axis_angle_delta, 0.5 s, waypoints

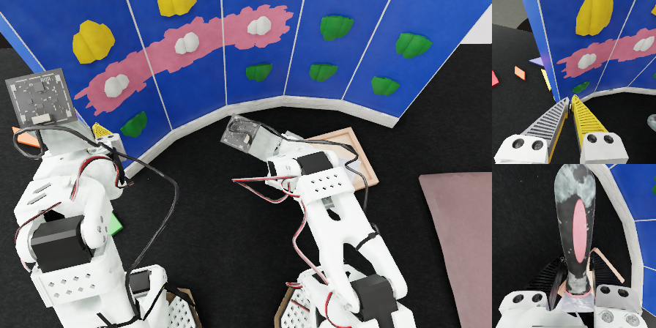R 218 -62 112, 47 14 -87, 83 -40 39, 20. L 171 142 251, 82 19 -54, 22 -97 0, 0. Camera -12 3 573, 42 -3 -91, -1 -100 2

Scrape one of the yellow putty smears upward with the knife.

right position: -0.4 1.9 0.7; rotation: -0.35 -0.31 0.88 20.2; gripper: 0.0
left position: 0.4 -0.4 0.2; rotation: -0.10 0.51 -0.86 1.6
